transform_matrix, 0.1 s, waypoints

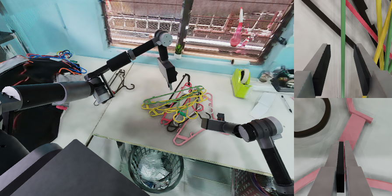R 656 -13 22, 62 23 -75, 35 -94 0, 0. L 735 273 77, 9 -26 -96, -69 -72 13, 22. Base. Head 33 44. Camera 130 44 596, 61 39 -69, 55 -84 1
right matrix: 0.707 0.346 0.616 0.656 0.261 -0.938 0.227 -0.013 0.657 0.000 -0.754 0.022; gripper: 0.000
left matrix: 0.722 -0.686 0.091 0.735 -0.649 -0.717 -0.256 0.273 0.241 0.126 -0.962 0.077; gripper: 0.022
base: 0.000 0.000 0.000
head: 0.574 0.767

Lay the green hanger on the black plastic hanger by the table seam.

right matrix: 0.713 0.343 0.611 0.656 0.263 -0.939 0.220 -0.013 0.649 0.004 -0.760 0.022
left matrix: 0.723 -0.685 0.090 0.735 -0.647 -0.718 -0.257 0.272 0.241 0.128 -0.962 0.074
head: 0.572 0.765
